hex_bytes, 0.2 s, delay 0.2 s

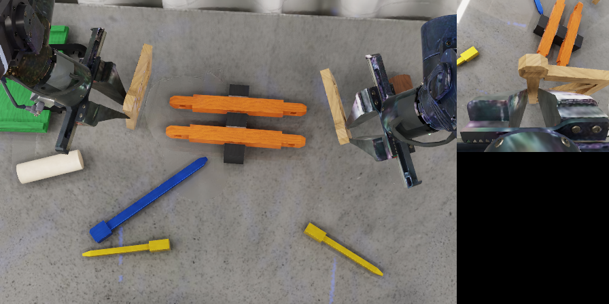R 167 738 300, -47 87 13, -26 -28 93, 14. L -144 740 336, 56 83 -2, -25 14 -96, 14. Camera 834, 0 94 35, 100 0 0

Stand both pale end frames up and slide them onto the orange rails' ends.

8307FB8267F88968CCFFF8368278557F489A739FFF
